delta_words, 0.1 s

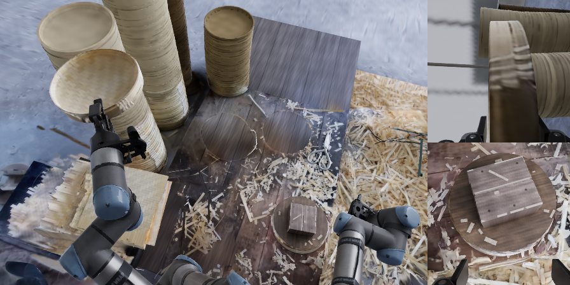R 517 1313 421, -37 91 20, 48 1 88, 88. L -308 724 560, -27 11 96, 11 99 -8, 53. Camera 1502, 0 85 53, 100 0 0

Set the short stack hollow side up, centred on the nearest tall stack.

R right 0 open 1 L left 34 up 62 away 21 tipaway 3 ccw 1 tipleft 4 close 40
